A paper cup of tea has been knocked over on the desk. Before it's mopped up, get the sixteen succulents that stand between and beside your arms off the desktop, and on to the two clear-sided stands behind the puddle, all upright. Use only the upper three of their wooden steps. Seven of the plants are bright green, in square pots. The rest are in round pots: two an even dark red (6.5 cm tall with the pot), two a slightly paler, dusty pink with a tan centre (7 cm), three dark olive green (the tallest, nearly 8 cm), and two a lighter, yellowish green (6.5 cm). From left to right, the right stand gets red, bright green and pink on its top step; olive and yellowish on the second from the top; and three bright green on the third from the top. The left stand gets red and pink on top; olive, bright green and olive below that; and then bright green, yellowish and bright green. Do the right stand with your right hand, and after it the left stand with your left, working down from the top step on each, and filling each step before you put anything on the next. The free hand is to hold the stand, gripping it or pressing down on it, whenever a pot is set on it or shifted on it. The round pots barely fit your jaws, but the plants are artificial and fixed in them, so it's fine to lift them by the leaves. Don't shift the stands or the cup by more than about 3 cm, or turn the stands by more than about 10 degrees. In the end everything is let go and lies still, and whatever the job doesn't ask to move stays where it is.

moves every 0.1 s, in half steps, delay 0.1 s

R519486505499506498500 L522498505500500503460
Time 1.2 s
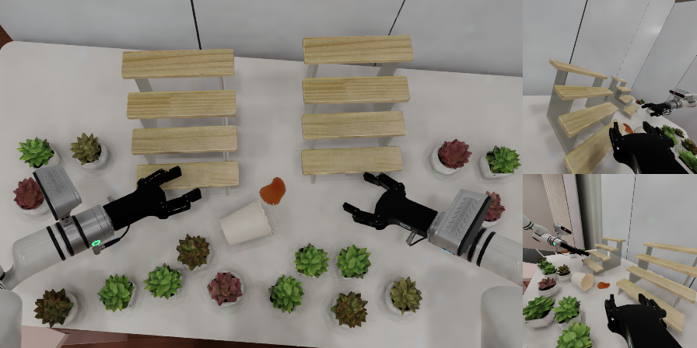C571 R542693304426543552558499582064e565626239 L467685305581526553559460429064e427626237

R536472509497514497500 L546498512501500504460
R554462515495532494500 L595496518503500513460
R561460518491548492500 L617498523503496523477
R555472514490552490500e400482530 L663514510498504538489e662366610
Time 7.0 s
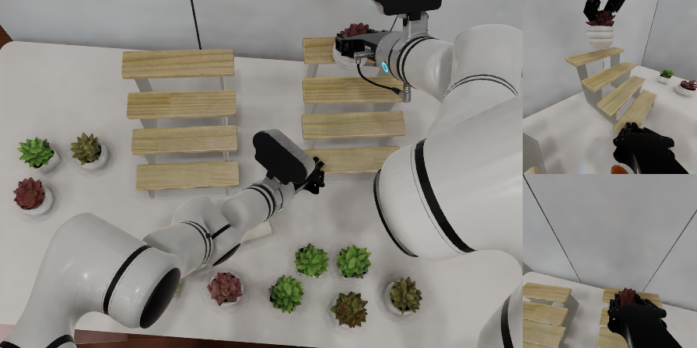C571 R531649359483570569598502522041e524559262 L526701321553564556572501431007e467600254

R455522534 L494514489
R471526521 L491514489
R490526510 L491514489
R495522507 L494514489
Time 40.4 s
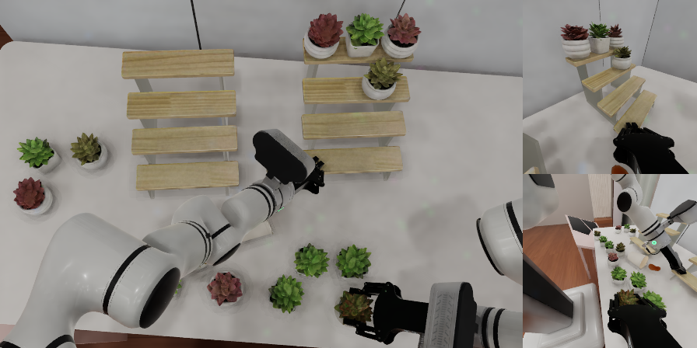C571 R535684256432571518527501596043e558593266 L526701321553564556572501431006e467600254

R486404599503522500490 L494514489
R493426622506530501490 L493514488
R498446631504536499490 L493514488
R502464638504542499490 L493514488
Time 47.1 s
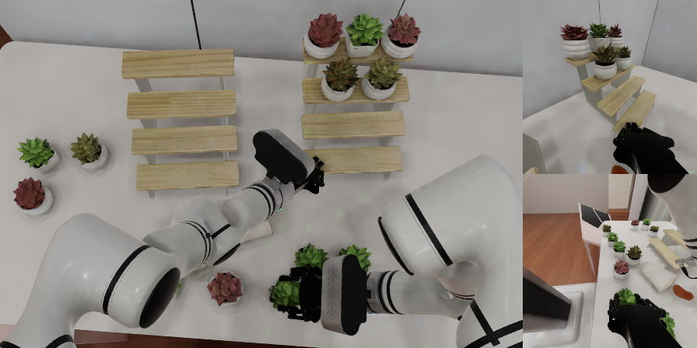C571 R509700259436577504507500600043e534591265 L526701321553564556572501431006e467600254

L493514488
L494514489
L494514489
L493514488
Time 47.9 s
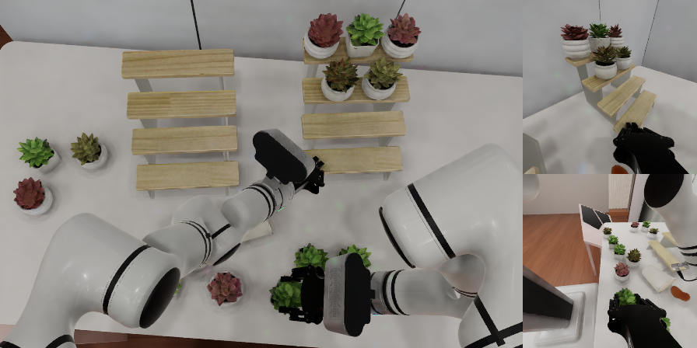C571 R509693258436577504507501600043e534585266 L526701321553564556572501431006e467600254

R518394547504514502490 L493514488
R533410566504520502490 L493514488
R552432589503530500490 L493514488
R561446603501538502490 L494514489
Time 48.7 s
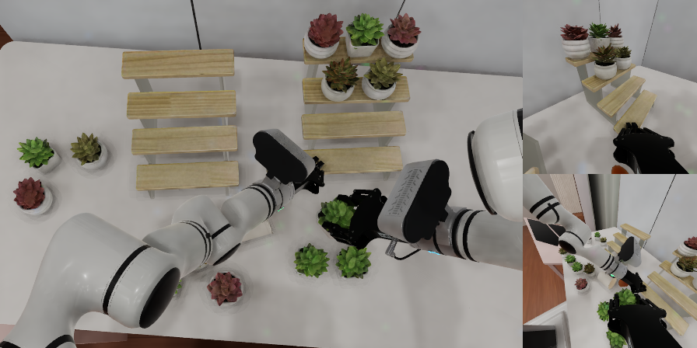C571 R530667293448577537559500581043e539561268 L526701321553564556572501431006e467600254

R525498613502558499490 L494514489
R512502619503558497490 L494514489
R484514616502552499490 L493514488
R469524618502548499490 L493514488
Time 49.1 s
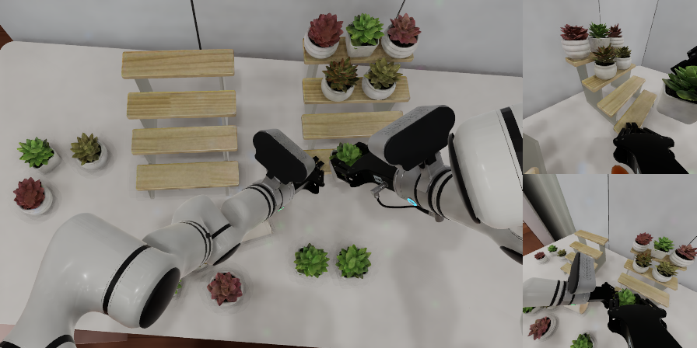C571 R533668314466577554585501552043e534558266 L526701321553564556572501431006e467600254

R459528593503528497490 L493514488
R463532569502510496490 L493514488
R474532541 L494514489
R485528525 L494514489
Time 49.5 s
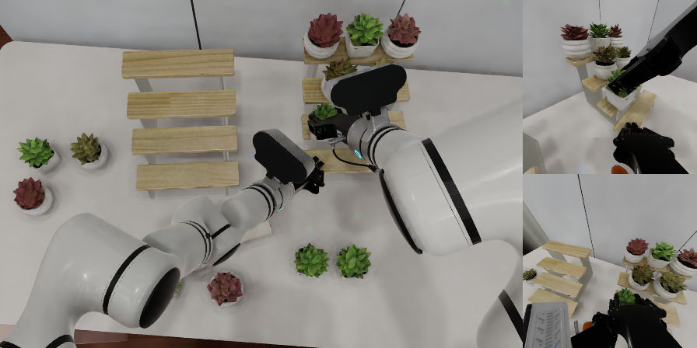C571 R525673333477576561593500536043e526562264 L526701321553564556572501431006e467600254

R493528511 L493514488
R494522505 L493514488
R497514500 L493514488
R499504498 L493514488
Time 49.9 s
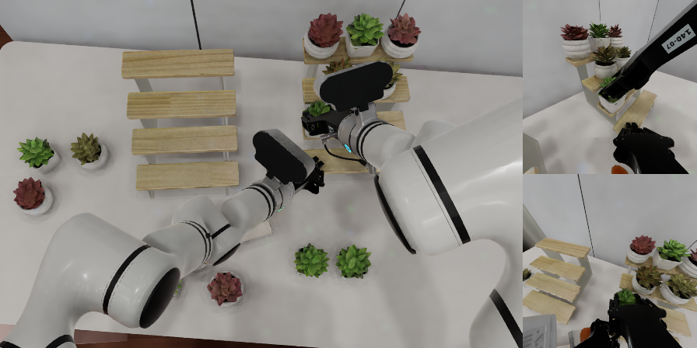C571 R524677336477576560593499536044e527566265 L526701321553564556572501431006e467600254

L494514489
L494514489
L493514488
L493514488
L493514488
L494514489
R500502500498500501517 L494514489
R500500500498500501517 L493514488
R504490489500500500515 L493514488
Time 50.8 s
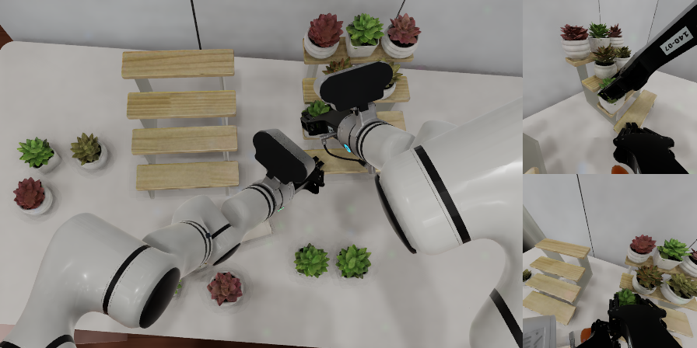C571 R524678336477577560593500536050e527566265 L526701321553564556572501431006e467600254

R510478484 L493514488
R514472460503494500500 L494514489
R520468440503490500500 L494514489
R520492411503470503505 L493514488
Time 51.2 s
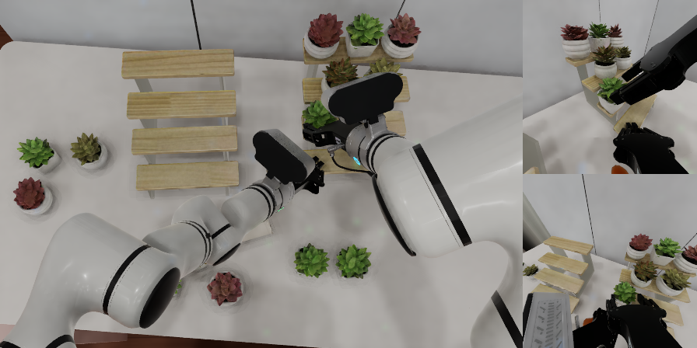C571 R527674326475577559592499540059e528565265 L526701321553564556572501431006e467600254

R517512394504448505505 L493514488
R517534385499442506500 L493514488
R509536394501440507500 L494514489
R504538401501438507500 L494514489
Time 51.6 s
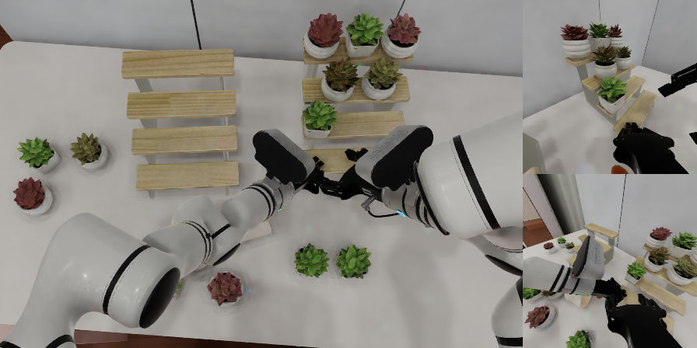C571 R530678305451574546566498575063e538573268 L526701321553564556572501431006e467600254

R505540398499438508500 L493514488
R504542391501440507500 L493514488
R505548380499440506500 L493514488
R502542392497458505500 L493514488
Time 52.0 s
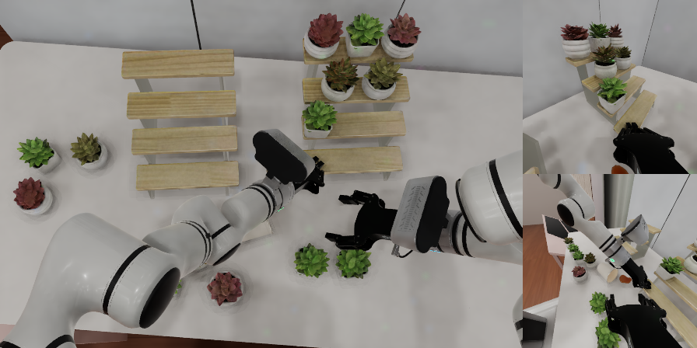C571 R531685286434572523531498595063e549585269 L526701321553564556572501431006e467600254

R503534412495476504500 L494514489
R501518453497490503500 L494514489
R500506484 L493514488
L493514488
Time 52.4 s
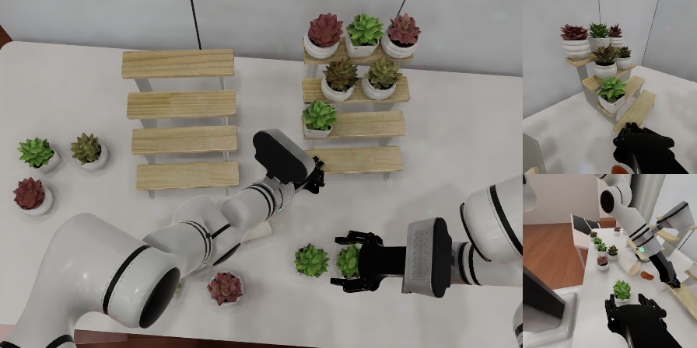C571 R531691272430571511516500599063e553593267 L526701321553564556572501431006e467600254

L493514488
L494514489
L494514489
L493514488
L493514488
R480516504 L493514488
R459532507 L494514489
R454538504 L494514489
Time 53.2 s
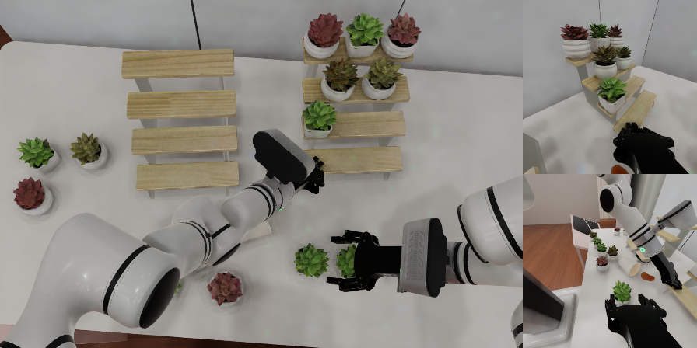C571 R527694273430570511516500599063e552594267 L526701321553564556572501431006e467600254

R458536503 L493514488
R470528501 L493514488
R480520501 L493514488
R491510502500500497460 L494514489
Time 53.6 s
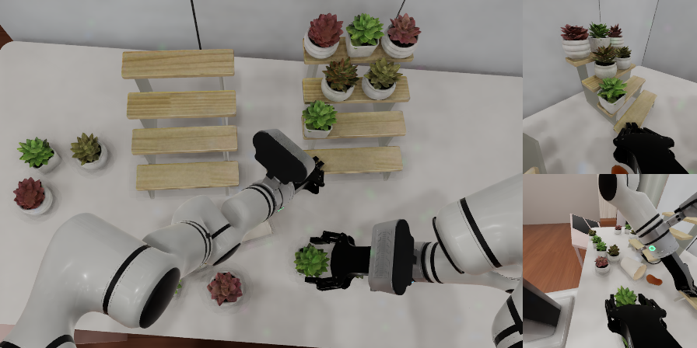C571 R521699274430570511515500599063e548597266 L526701321553564556572501431006e467600254

R497502500500500497460 L494514489
R500500500499500498460 L493514488
R500500500500500500460 L493514488
R500500500500500500460 L493514488
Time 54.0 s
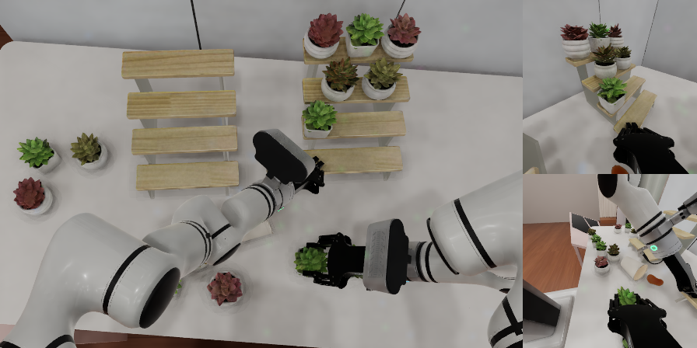C571 R520699274430571511515500599043e547597266 L526701321553564556572501431006e467600254

R500500500500500500460 L494514489
L494514489
L493514488
L493514488
L493514488
R500474503 L494514489
R501446504 L494514489
R511408532502512499490 L493514488
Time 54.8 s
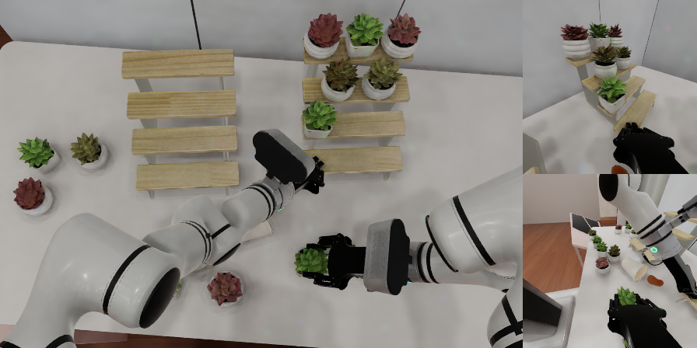C571 R520696273430571510515501599043e546594266 L526701321553564556572501431006e467600254

R519386552502524499490 L493514488
R536392576503542500490 L493514488
R552408586504556502490 L493514488
R562438586503562500490 L494514489
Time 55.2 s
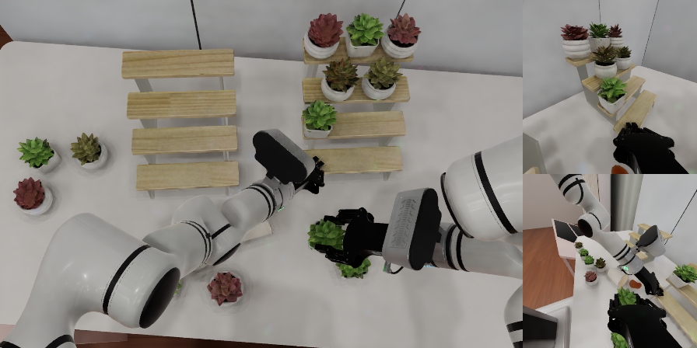C571 R526677283435571526538501593043e544579270 L526701321553564556572501431006e467600254

R560460583503562500490 L494514489
R552480579502562499490 L493514488
R542490580502564499490 L493514488
R533498582502564499490 L493514488
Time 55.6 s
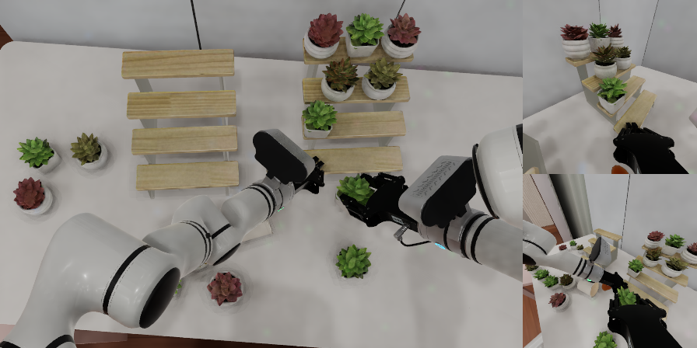C571 R537670300453571553575501566043e544569270 L526701321553564556572501431006e467600254

R527502581502562499490 L494514489
R515506588500560497490 L494514489
R508508599500560497490 L493514488
R497508601503540497490 L493514488
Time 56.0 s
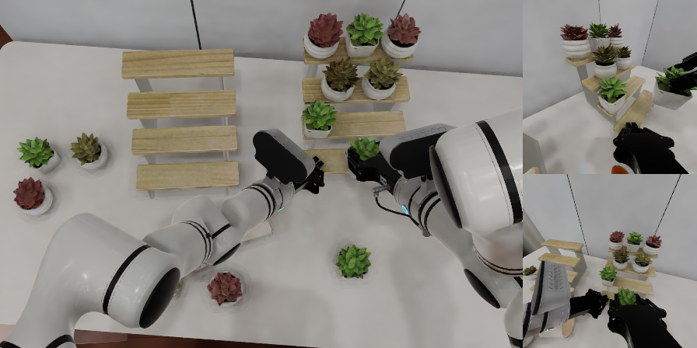C571 R542671318483571568597501524043e535564267 L526701321553564556572501431006e467600254

R491514590500520497490 L493514488
R492520563499510498490 L494514489
R493522542 L494514489
R500526518 L493514488
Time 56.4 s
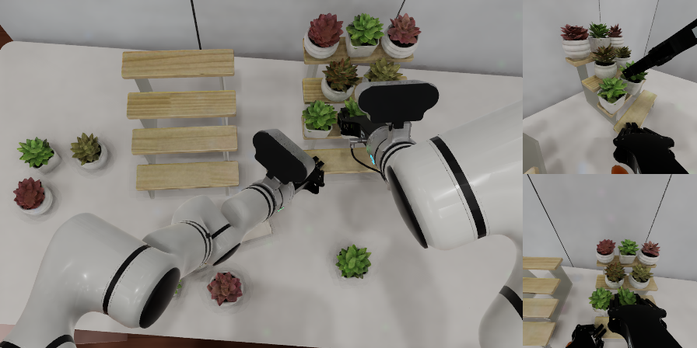C571 R540674335494571571600500509043e529565265 L526701321553564556572501431006e467600254

R501522507 L493514488
R501514502 L493514488
R500504500 L493514488
L494514489
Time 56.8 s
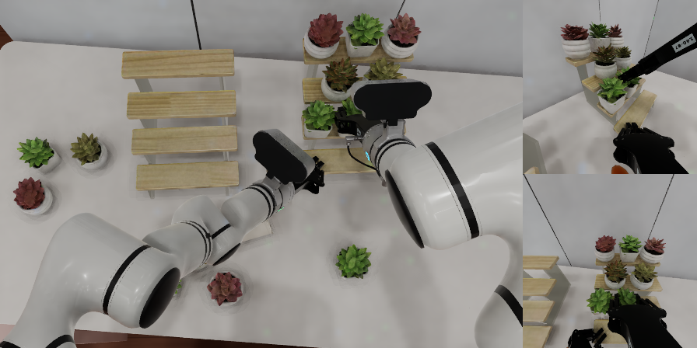C571 R540677337494571570600500509043e529568266 L526701321553564556572501431006e467600254

L494514489
L493514488
L493514488
L493514488
L494514489
R502500499500500500514 L494514489
R502500499500500500513 L493514488
R502490490500500500511 L493514488
R502480480 L493514488
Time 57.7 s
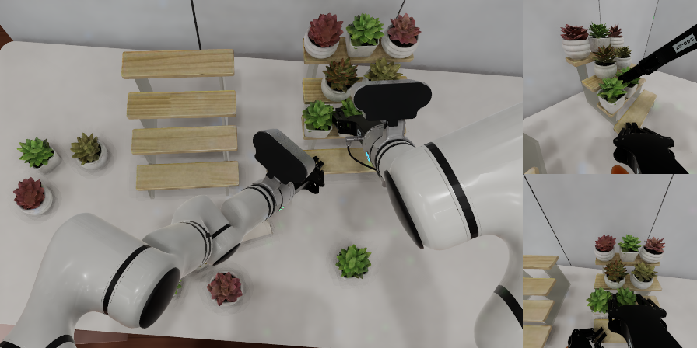C571 R540677336494571570600500509053e529567266 L526701321553564556572501431006e467600254

R502474462503496500500 L494514489
R503472443503494500500 L494514489
R509498416504482502500 L493514488
R511520396507470502500 L493514488
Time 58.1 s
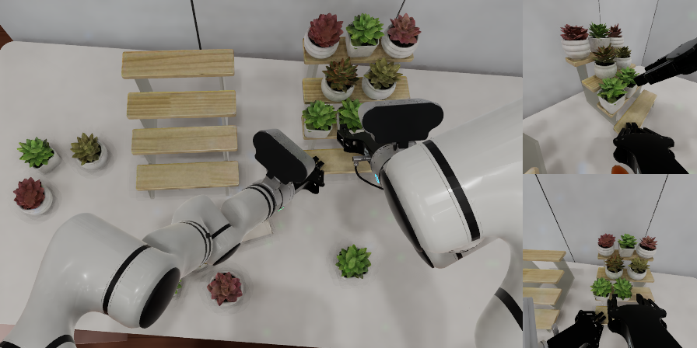C571 R541673324489569571599499516054e530569266 L526701321553564556572501431006e467600254

R516546368503462503510 L493514488
R513548363503456503510 L493514488
R512546359501456504506 L494514489
R508544354501458507500 L494514489
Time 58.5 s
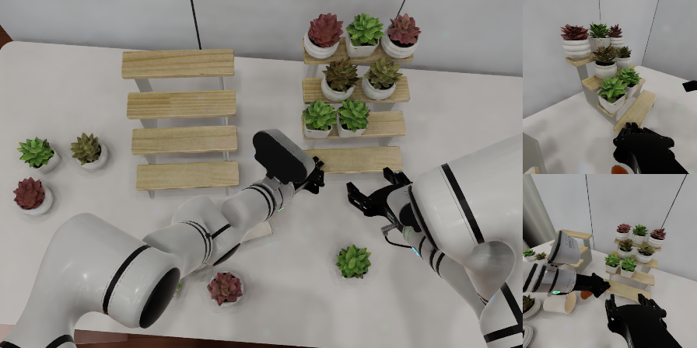C571 R545680301470567568590497543063e540586267 L526701321553564556572501431006e467600254

R506542358501466507500 L493514488
R506542361499472508500 L493514488
R504536388498484507500 L493514488
R505530414498494504500 L494514489
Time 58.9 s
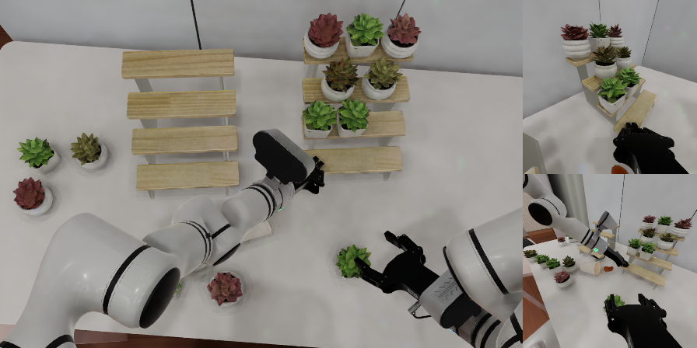C571 R546689272451565558576499565063e556608259 L526701321553564556572501431006e467600254

R502514455e533520481 L494514489
R500504484e522500498 L493514488
R505498503 L493514488
R503498503 L493514488
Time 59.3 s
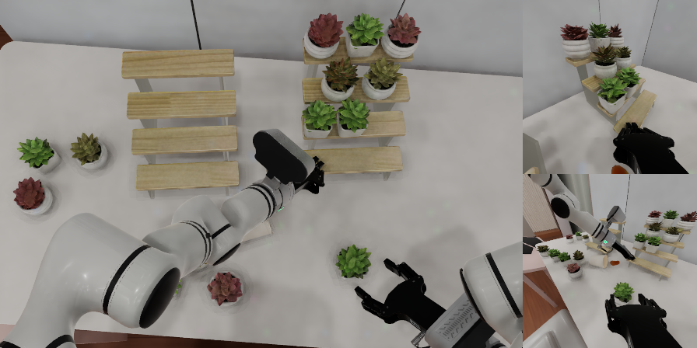C571 R546691266450565557575500566063e560613256 L526701321553564556572501431006e467600254

L494514489
L494514489
L493514488
L493514488
L493514488
R488516517 L494514489
R474534534 L494514489
R469538535 L493514488
R470534530e491490508 L493514488
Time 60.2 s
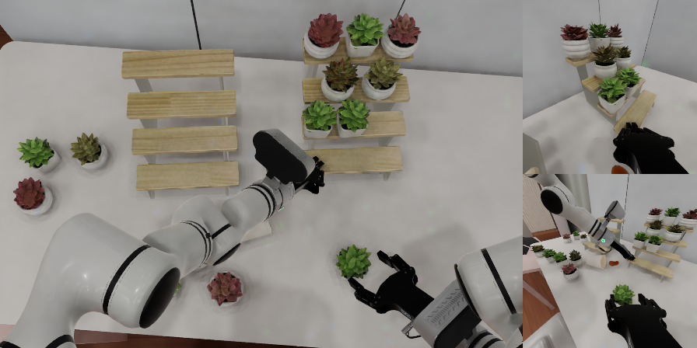C571 R543696272450564558576500566063e559612257 L526701321553564556572501431006e467600254

R478524520e501490507 L493514488
R491516518 L494514489
R496508511500500500460 L494514489
R498502504500500500460 L493514488
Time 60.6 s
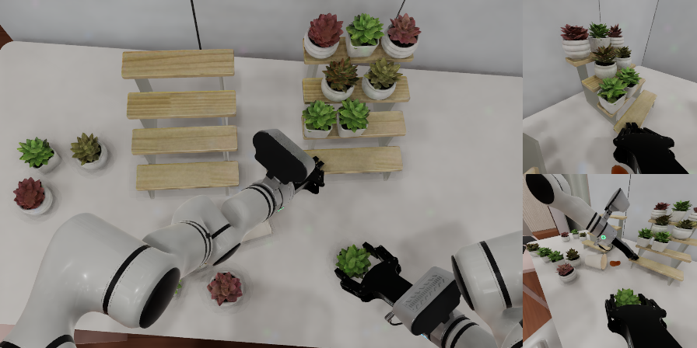C571 R540699275450564558575500566057e558611258 L526701321553564556572501431006e467600254

R499500498500500500460 L493514488
R500500500500500500460 L493514488
R500500500500500500460 L493514488
R500500500500500500460 L494514489
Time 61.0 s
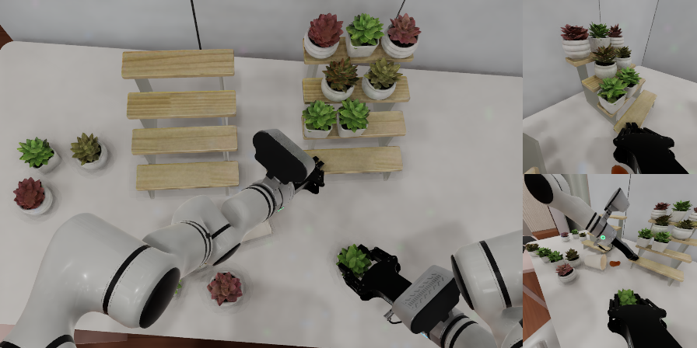C571 R540699275450564558575500566043e557610258 L526701321553564556572501431006e467600254

L494514489
L493514488
L493514488
L493514488
R501472504 L494514489
R504446507 L494514489
R517420543501502502490 L493514488
R528410573502506499490 L493514488
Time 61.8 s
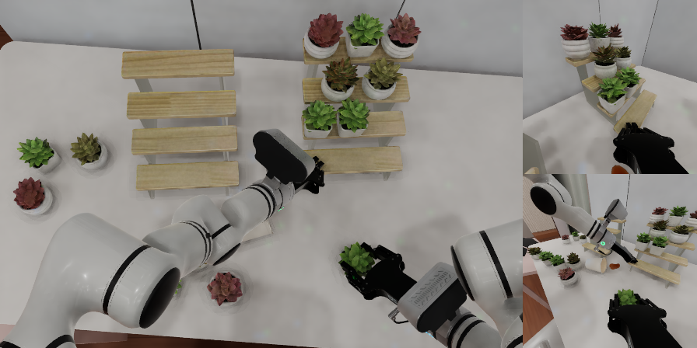C571 R540693276450565557576501565043e556606261 L526701321553564556572501431006e467600254

R540416606504512499490 L493514488
R545432618503514500490 L494514489
R551448629503514497490 L494514489
R547458634504516499490 L493514488
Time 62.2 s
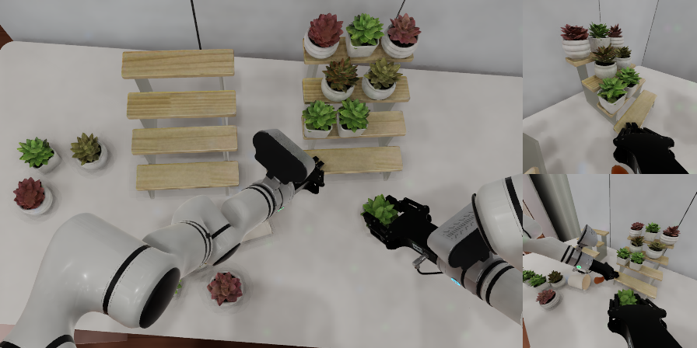C571 R549678296455565561582502558043e555589268 L526701321553564556572501431006e467600254

R537470637505514496490 L493514488
R528478639503512497490 L493514488
R512486622503506497490 L494514489
R502496601 L494514489
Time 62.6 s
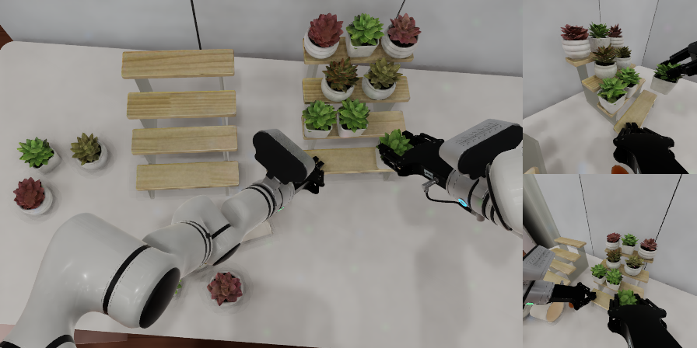C571 R555673323462564566587501549043e553579270 L526701321553564556572501431006e467600254

R496510568 L493514488
R497518544 L493514488
R501526517 L493514488
R499522508 L494514489
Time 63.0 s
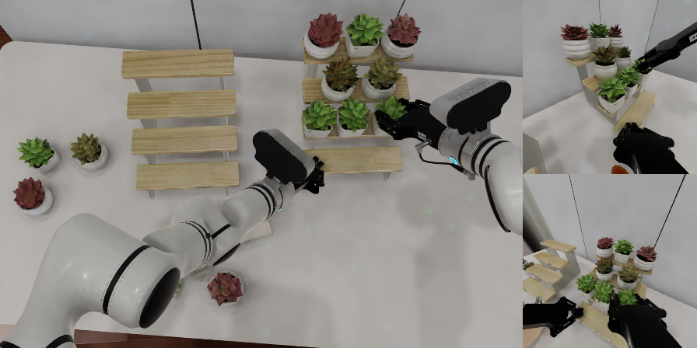C571 R555675337462564567587500549043e553581270 L526701321553564556572501431006e467600254

R500514500498502501518 L494514489
R500504500500502500518 L493514488
R500500500500500500515 L493514488
L493514488
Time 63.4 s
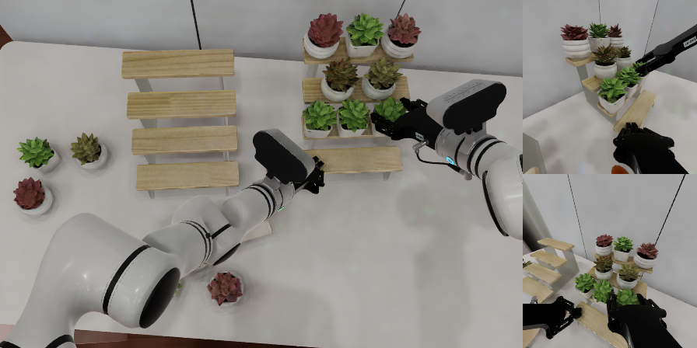C571 R555677338463564567587500549058e554582270 L526701321553564556572501431006e467600255

L493514488
L494514489
L494514489
L493514488
L493514488
L493514488
R505490491 L489484486
R510482481 L485452481
R513468466 L461428462500508500540
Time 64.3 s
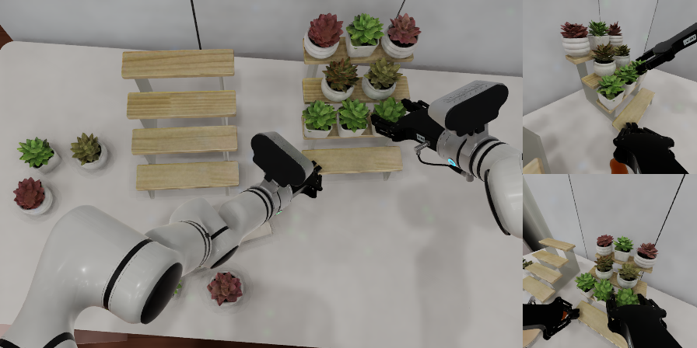C571 R556676336463564567587500549059e554581270 L524700317552566554572500431007e467595256

R513460453 L441414447503518497540e472400541
R482470450500498500500 L421434425501528502540e444422543
R451482450500494500500 L418442422502534499525
R405506453501490502500 L411464413500538500513
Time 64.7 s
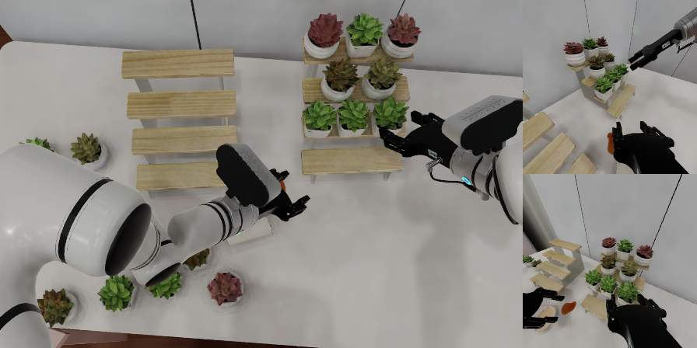C571 R555670326462565566587500550059e551576270 L511688302559568544559500419055e462579263

R379524459500488500500 L414474407500542500500
R367540466497484500460 L415486402498542501500
R370548477499484498460 L415496402498542501500e455516508
R372554483499482498463 L419512404497536500500e458536503
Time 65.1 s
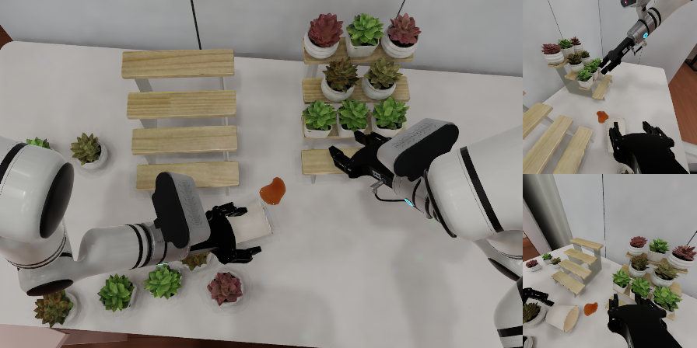C571 R528677319455564562581500558028e536578268 L488685278568571520527501404063e448578267

R372558486497482497482 L426522400499532498500
R373558487499482496493 L439526418499520498500
R372560486499482498500 L452524438497510497500
R375560486499486498500e471534477 L477510472
